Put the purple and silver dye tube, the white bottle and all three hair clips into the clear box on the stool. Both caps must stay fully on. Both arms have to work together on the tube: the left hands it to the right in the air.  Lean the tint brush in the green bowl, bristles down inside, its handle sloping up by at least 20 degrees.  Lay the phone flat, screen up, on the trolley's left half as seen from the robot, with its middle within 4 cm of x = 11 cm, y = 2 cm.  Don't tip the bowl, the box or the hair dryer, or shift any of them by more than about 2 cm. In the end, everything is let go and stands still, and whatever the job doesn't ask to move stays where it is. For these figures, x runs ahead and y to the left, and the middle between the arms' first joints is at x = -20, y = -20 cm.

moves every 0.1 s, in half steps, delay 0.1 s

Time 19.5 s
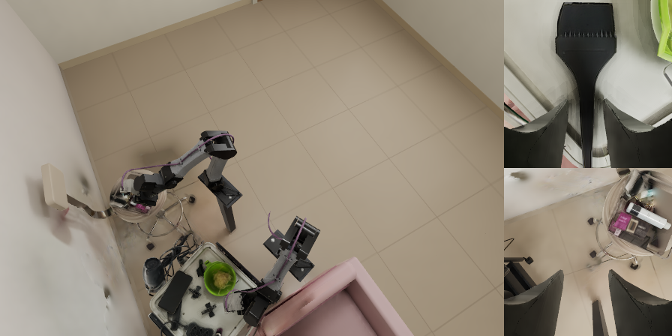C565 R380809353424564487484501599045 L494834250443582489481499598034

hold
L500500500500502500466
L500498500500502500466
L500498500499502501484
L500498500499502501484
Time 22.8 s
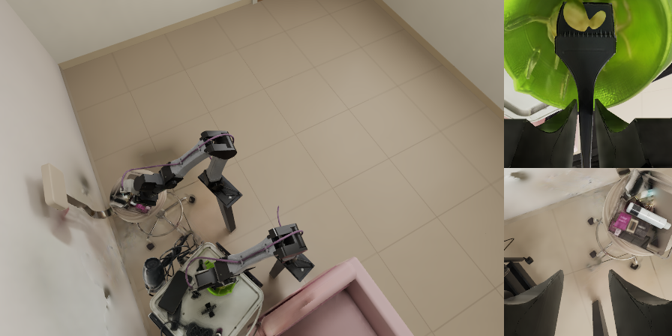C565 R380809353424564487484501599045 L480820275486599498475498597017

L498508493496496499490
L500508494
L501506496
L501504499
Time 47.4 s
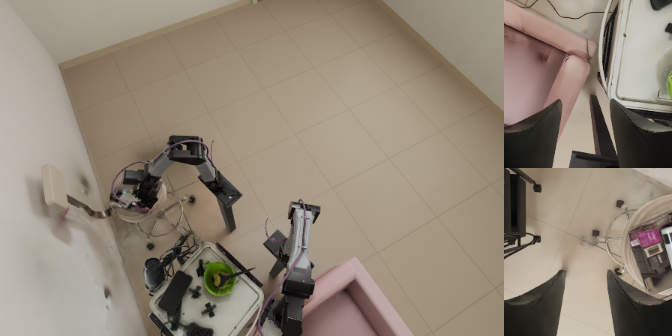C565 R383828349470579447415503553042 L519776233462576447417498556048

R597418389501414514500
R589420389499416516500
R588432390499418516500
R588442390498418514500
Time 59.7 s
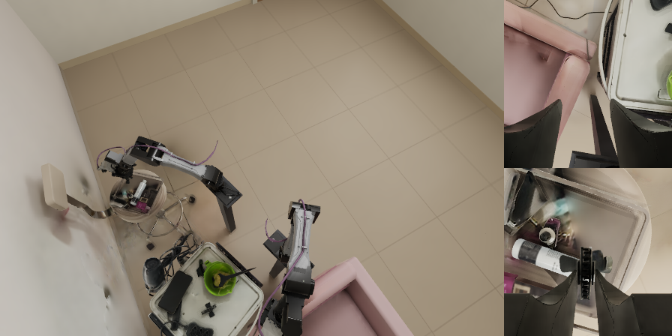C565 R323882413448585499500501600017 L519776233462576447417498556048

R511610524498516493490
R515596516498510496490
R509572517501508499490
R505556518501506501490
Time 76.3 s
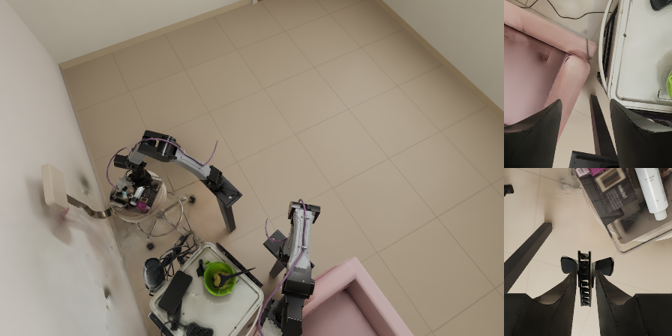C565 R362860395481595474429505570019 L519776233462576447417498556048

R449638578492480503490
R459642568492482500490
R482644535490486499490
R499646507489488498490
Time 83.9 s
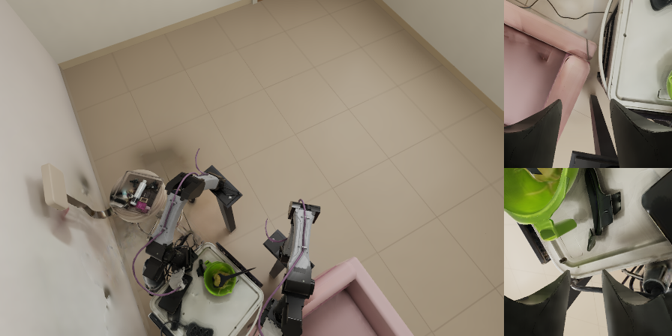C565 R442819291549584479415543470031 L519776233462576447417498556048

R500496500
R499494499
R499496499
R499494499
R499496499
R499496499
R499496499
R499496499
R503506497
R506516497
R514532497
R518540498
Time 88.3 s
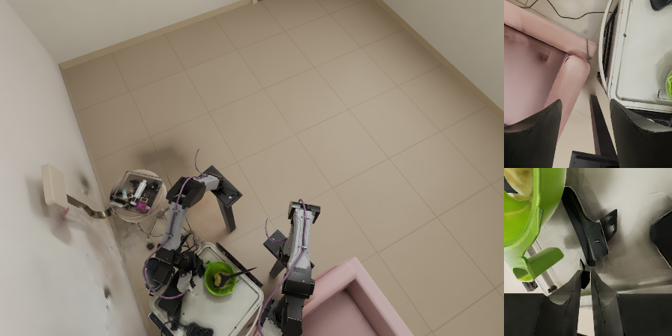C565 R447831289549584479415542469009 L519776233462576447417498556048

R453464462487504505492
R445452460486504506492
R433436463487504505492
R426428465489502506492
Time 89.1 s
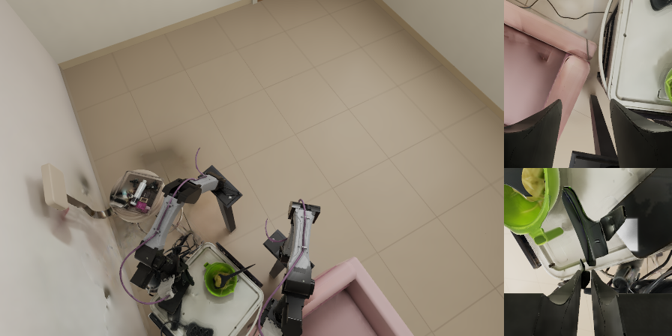C565 R433809282547584473413539471009 L519776233462576447417498556048

R457436629504540496492
R455436638496556499492
R433450626489570503492
R414470611485578505492
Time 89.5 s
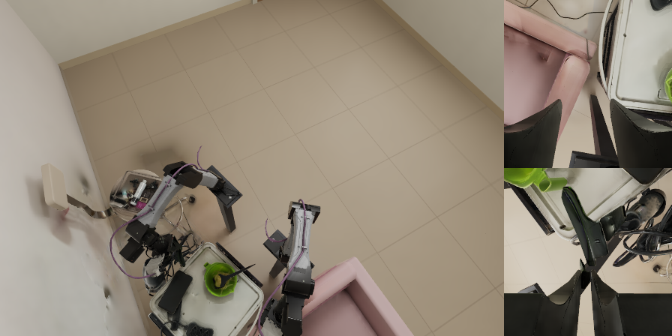C565 R426801305541584464409542495009 L519776233462576447417498556048

R400490609486580503492
R398496613489580500492
R394506615490576502492
R394516617490572502492
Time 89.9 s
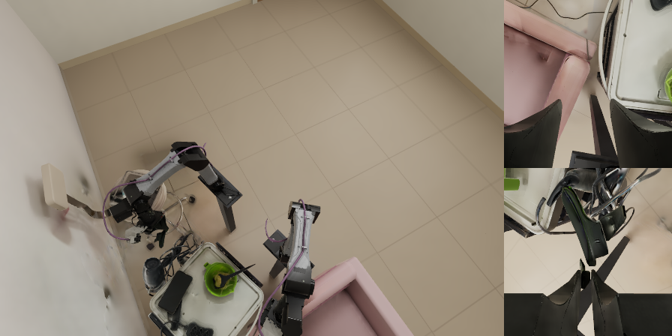C565 R407801323517582445415540533009 L519776233462576447417498556048

R396534616492568503492
R397548615490564505492
R402562609492560506492
R407578607493556502492
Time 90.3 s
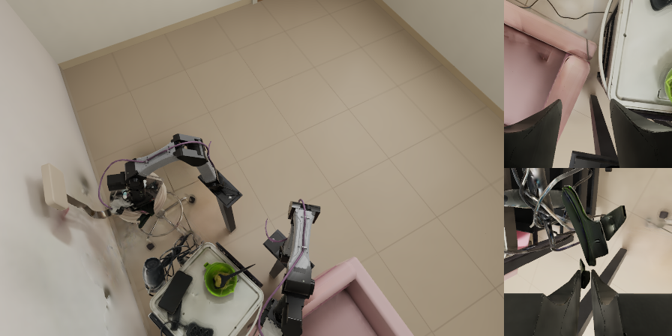C565 R387808342489579439430537561009 L519776233462576447417498556048

R415598601494552497492
R419610599494548495492
R423614595494546495492
R424616594494546497492
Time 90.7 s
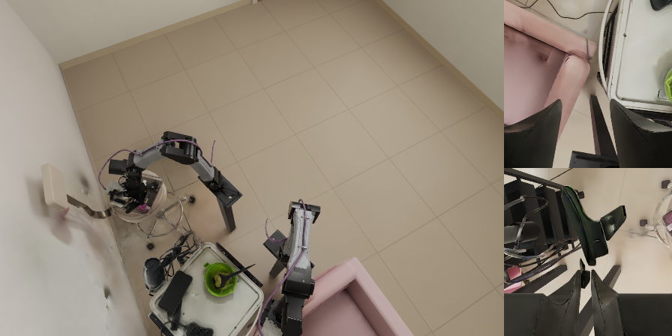C565 R369824359470577443448537577009 L519776233462576447417498556048

R427618593494546497492
R429618595496546496492
R427620596496546496492
R413612600497548500492
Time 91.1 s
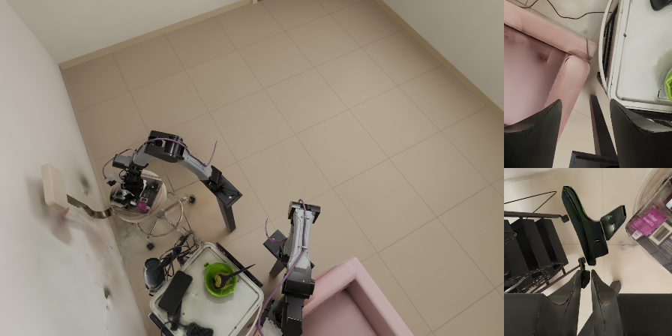C565 R357845372457575449466539585009 L519776233462576447417498556048

R401604604499548504492
R398602607499550504492
R402606609499550504492
R405608611499552504492
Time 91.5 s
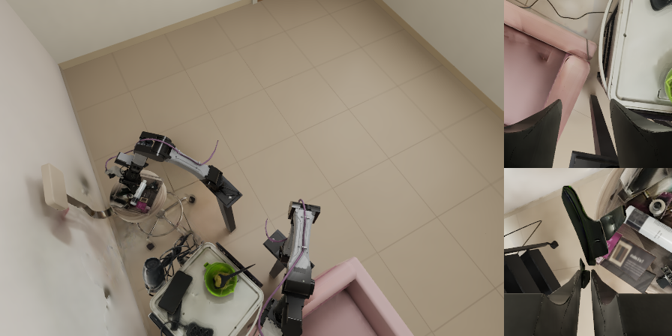C565 R340864386444572459484539591009 L519776233462576447417498556048

R412610607497550503492
R416612602499548504492
R442614577500536503492
R465616555500526500492
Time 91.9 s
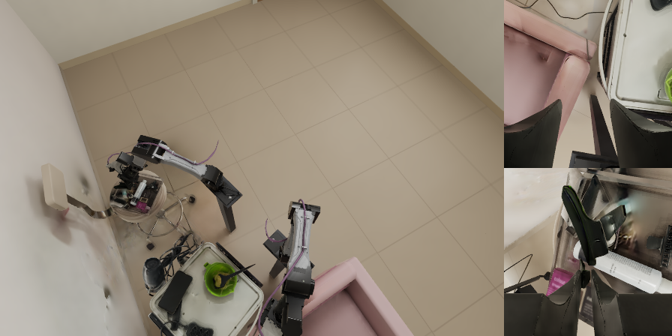C565 R327884399435570471502541591009 L519776233462576447417498556048

R483602536501516499492
R488586530503512503492
R487562529504510504492
R486550527504508504492
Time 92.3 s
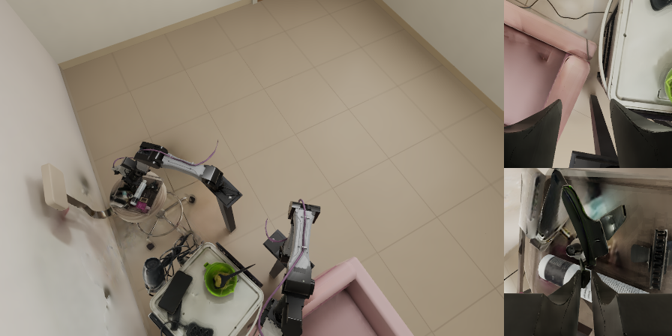C565 R326900400435571472507542591009 L519776233462576447417498556048

R487528529504508504492
R491514527504506504492
R493504526504506504492
R493504526504506504492
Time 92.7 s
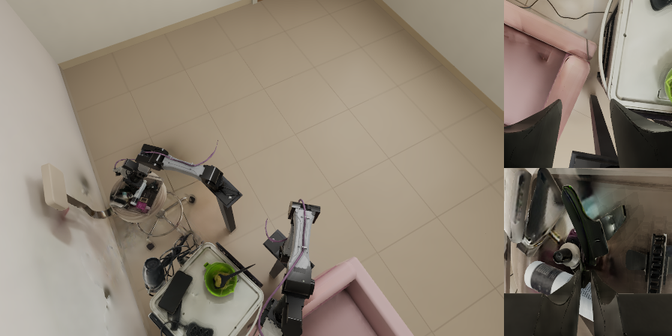C565 R326903400435570472507542591009 L519776233462576447417498556048

R493504526504506504492
R493506526506506503492
R498506523504506501492
R499504518
R499502510
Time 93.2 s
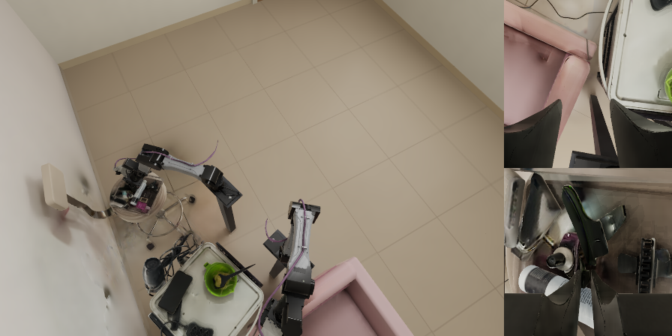C565 R325903403433570475509540591009 L519776233462576447417498556048

hold
hold
hold
hold
R500500497500500500522 L479510505504500498539
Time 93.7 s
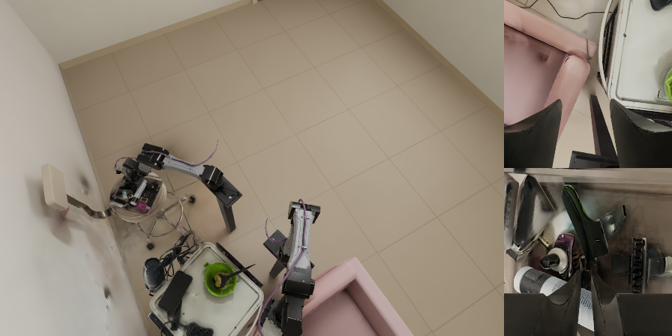C565 R325903404433570476509540591009 L519776233462576447417498556048

R500500497500500500522 L458518510507498498539
R487470502502500504517 L424532517514496497522
R473440508503500508500 L406548522518492495500
R473402508502500510500 L385564527524486492500
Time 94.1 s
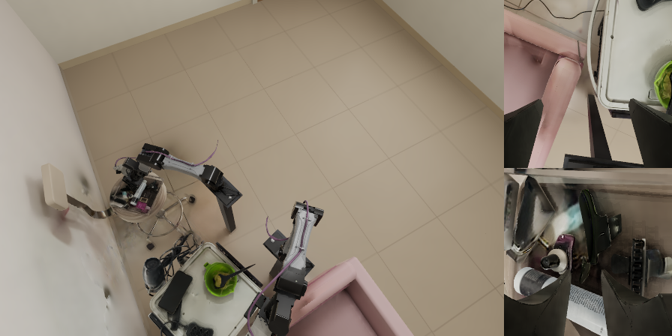C565 R325903404433570476509540591030 L507778236460578453421496561086

R473366508503500511500 L377570530525480491500
R486326498505498510500 L368572531526478489500
R504306484506498508500 L367568527525476491500
R535314467513498504500 L358554521520476494500
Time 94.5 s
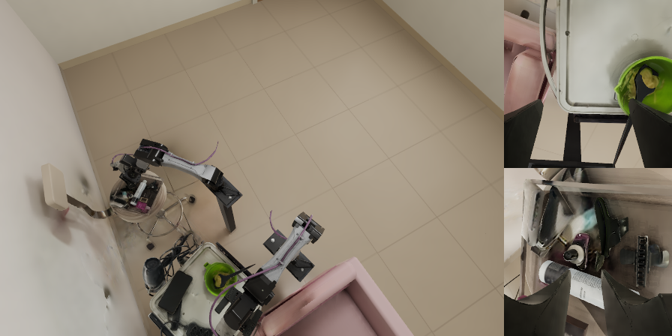C565 R325885404431569477509539592030 L484792244467589467420493560086

R562332454518498501500 L349542519517476496500
R577360452531502502500 L347540522515478498500
R582376461544504505500 L345544523517480496500
R580404484551508506500 L348548529520482496500
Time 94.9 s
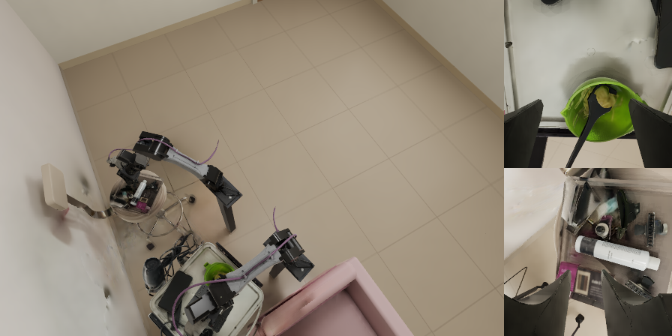C565 R337862397431571486510528595030 L459801249473593476417490555086

R579428502553512505500 L347552530521484495500
R580462508543512501500 L347554533521484495500
R585486508534512496500 L344554536522486496500
R560492506522506496500 L371562533521488495500
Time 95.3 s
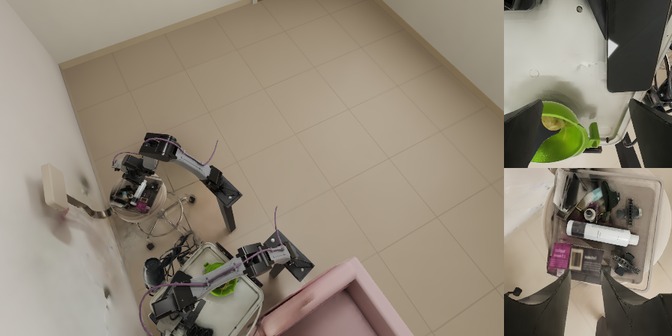C565 R349856396430571504514509599030 L434811254480597486413489549086

R531486504515502498500 L396570530520490494500
R507476501510500504500 L440566518512492492500
R503474497507498504500 L468560511506494497500
R503474494504498504500 L488534508
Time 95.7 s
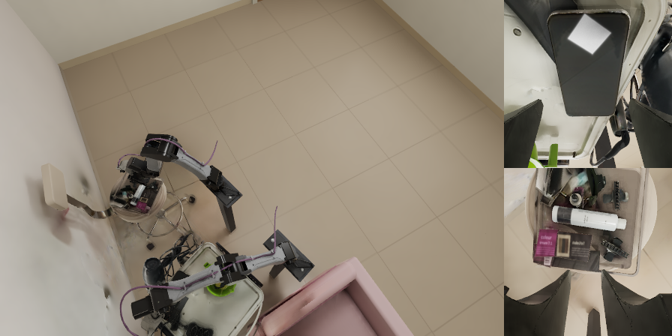C565 R353857397431572509517504599030 L422822256485599493411490545086

R502474491504496504500 L493514507
R501480493 L499512510
R504492496 L500512508
R507500498 L500512508
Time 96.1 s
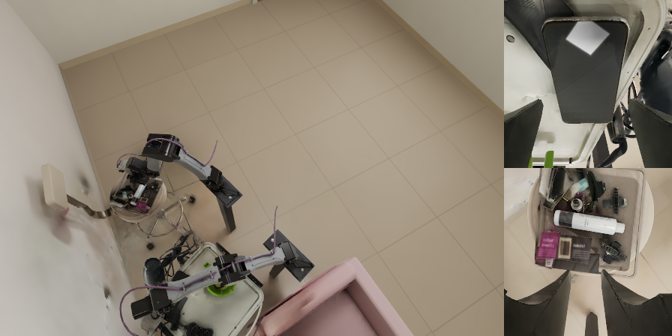C565 R353854396430571509515502599030 L421823256484598492411489544086

R504502498 L499512510
L500512508
L502512507
L503512503
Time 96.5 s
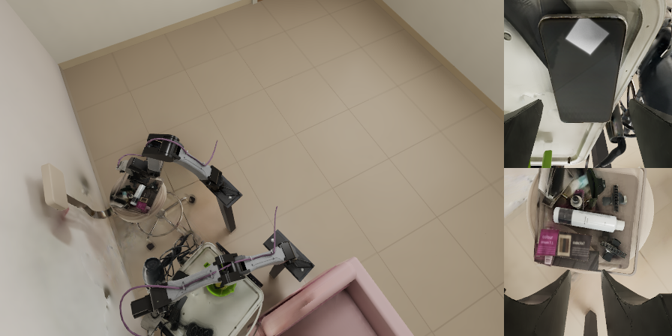C565 R353854396430571509515502599030 L421823257484598493411489544086

L503508500
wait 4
L500502503
L499502507500502500500
L499502507
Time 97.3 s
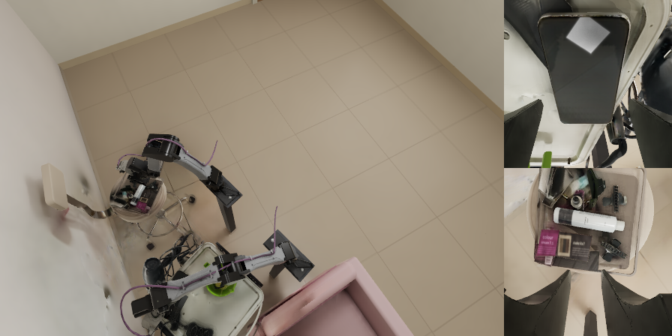C565 R353854396430571509515502599030 L421824257485599493411489544086

L499500507
L497512506
L497530503
L500534503
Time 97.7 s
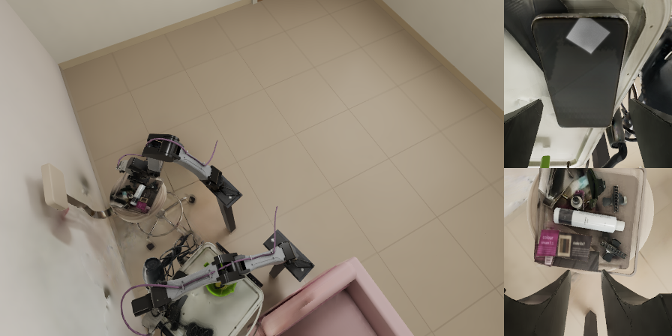C565 R353854396430571509515502599030 L421828258485599493411489545086

L501528501
L499516501
L501512501
L500504500
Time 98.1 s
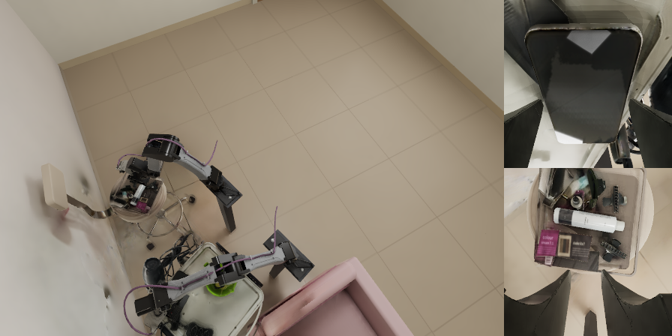C565 R353854396430571509515502599030 L421833258485599493411490545086

hold
hold
hold
L499498501499502501474
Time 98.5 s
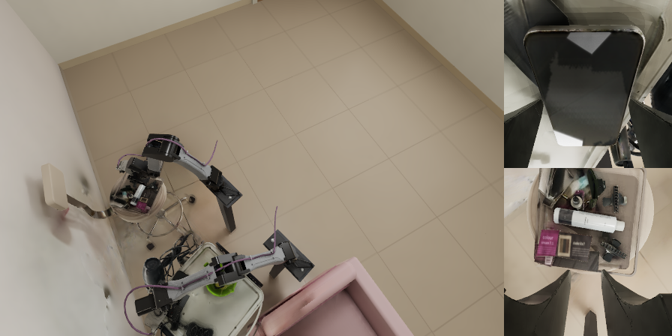C565 R353854396430571509515502599030 L421833258485599493411490545086

L499498501499502501474
L506498500499500499484
L506498500499500499485
L506498500499500499485
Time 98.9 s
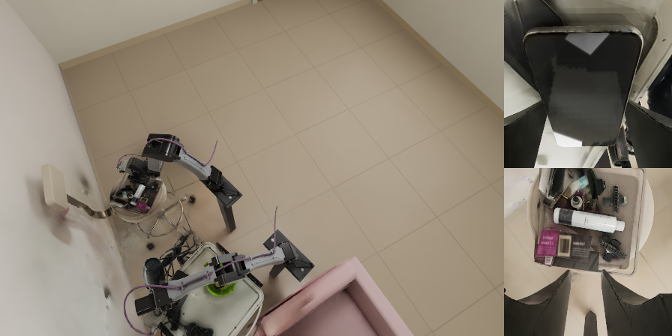C565 R353854396430571509515502599030 L420833259484598493411488545076

L506498500
L504498498
L504498498
hold
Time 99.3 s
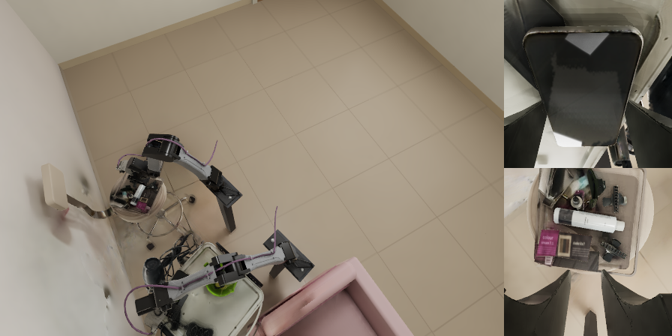C565 R353854396430571509515502599030 L421833259484598493411488545076

hold
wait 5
L491484495497500503490
L483468492496500507490
L480446489495500512490
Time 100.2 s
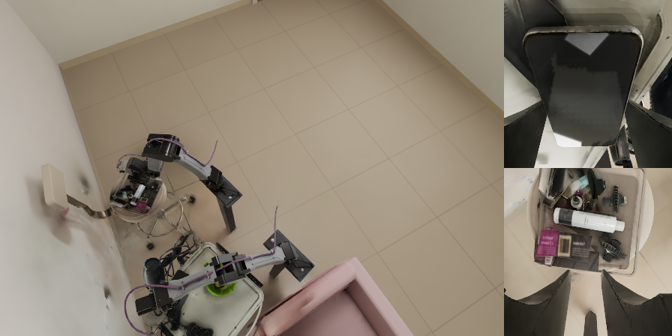C565 R353854396430571509515502599030 L421833259484599493411489545076

L477424490493500513490
L481388488494500519490
L480356484494500527490
L529354472498496520490
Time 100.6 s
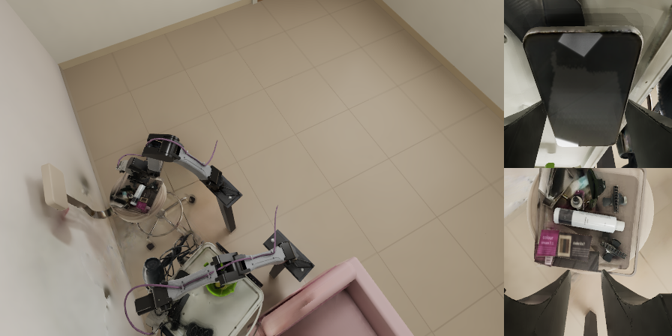C565 R353854396430571509515502599030 L424829259489599492411494544076

L575350460501494514490
L608366442500500511490
L623396431502506507490
L630426435502514504490
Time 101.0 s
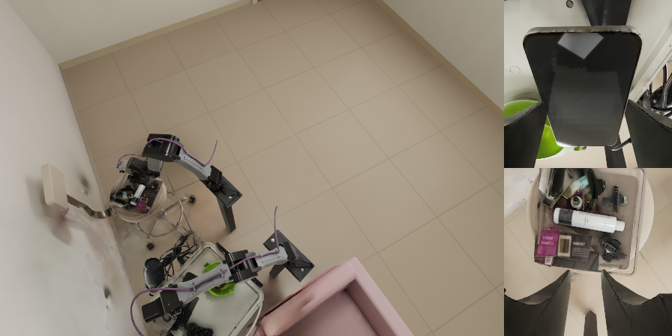C565 R353854396430571509515502599030 L441813251491599491409495542076

L632444442503522500490
L634454444503524503490
L631460441500524506490
L622476444499524510490
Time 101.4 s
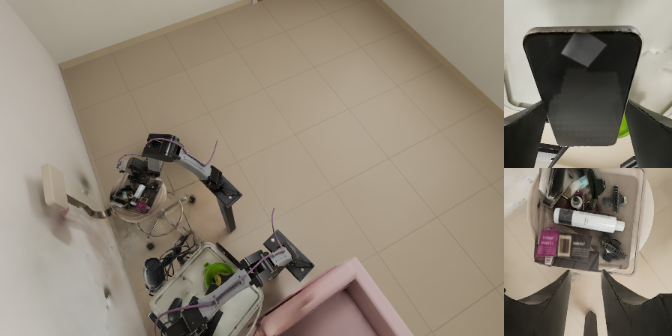C565 R353854396430571509515502599030 L468810242500600495412502547076

L605490442496526513490
L562518465496522513490
L528540485496518513490
L492552506498514514490
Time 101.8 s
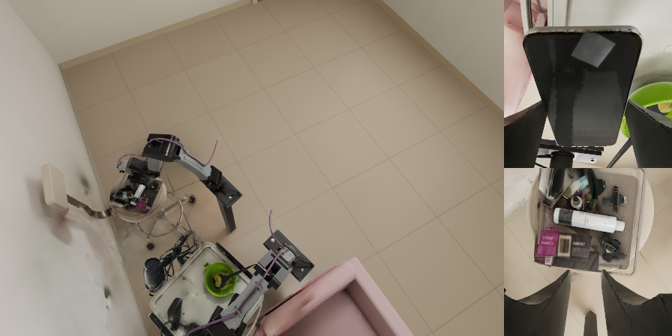C565 R353854396430571509515502599030 L484817235500600494415503553076

L476550514499508513490
L465540514498506514490
L461536513499504516490
L467534513502500513490
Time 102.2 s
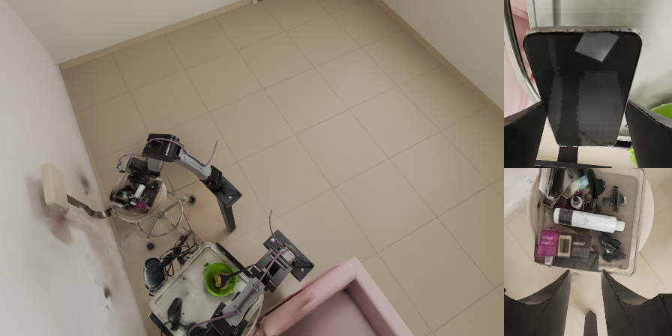C565 R353854396430571509515502599030 L484828238498600492418503557076

L469532510503498511490
L468532508505498510490
L469534510505498510490
L472522507505496510490
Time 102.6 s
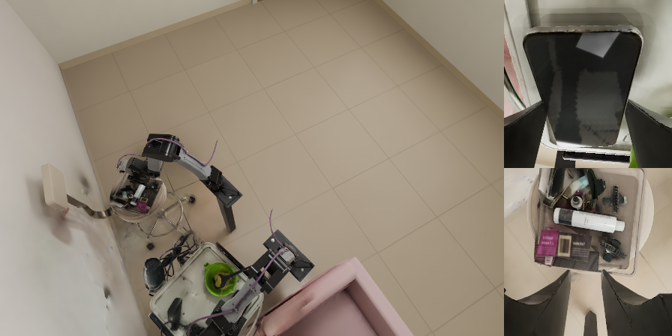C565 R353854396430571509515502599030 L482834239497600492418502558076

L475508504505496510490
L474500498503496511490
L473498497503496511490
L473498497503496511490
L473498497503496511490
L476498497502496510490
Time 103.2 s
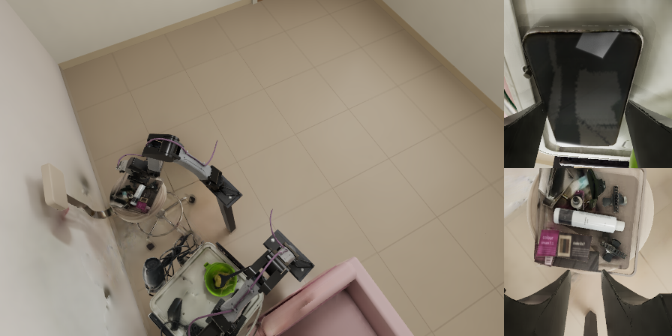C565 R353854396430571509515502599030 L482835240497600492418502557076

L476498497502498510490
L481498496502498507490
L486498498
L488498495
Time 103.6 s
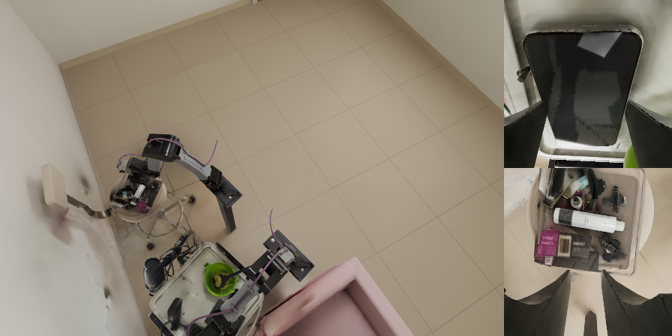C565 R353854396430571509515502599030 L480835240494600493417499556076

L491496495
L496496496
L497496497
L497496497
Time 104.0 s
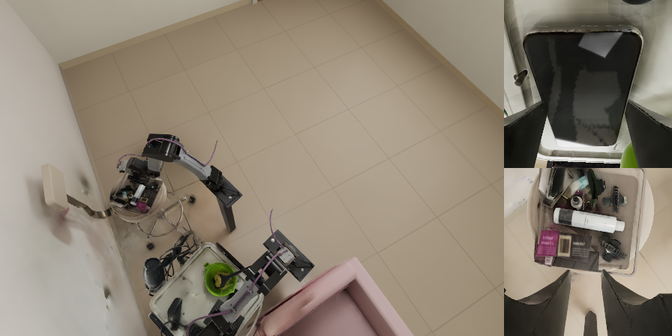C565 R353854396430571509515502599030 L480835240494600493417499556076

L497498497
L500498497
L500496497
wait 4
L501498499500500500514
L501498499500500500511
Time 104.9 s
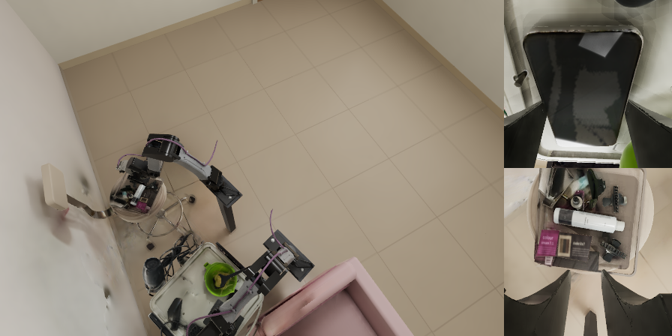C565 R353854396430571509515502599030 L479835240494600493417499556077

L501498499500500500508
L504502501
L506502503
L506502503
L500484497497500503500
L497466492493500507500
L492434482485500513500
L489402474477500519500
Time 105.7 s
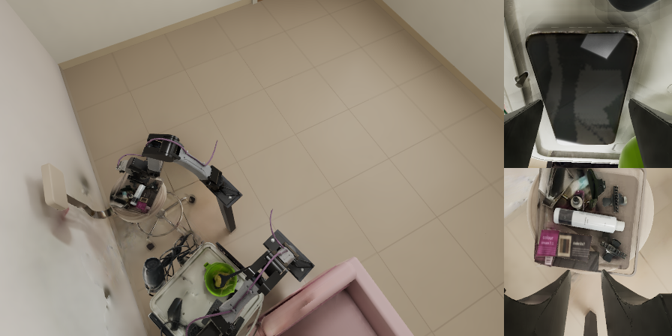C565 R353854396430571509515502599030 L478833239492599491417498556086

L506370473470498524500
L527356473466494525500
L557360479464494521500
L580376490467494515500
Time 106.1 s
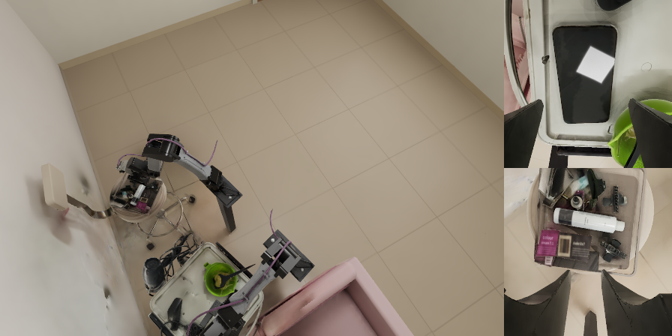C565 R353854396430571509515502599030 L479809234475593473417493555086

L588412502475498507500
L582434505479502502500
L564460510486506498500
L551474512490506496500
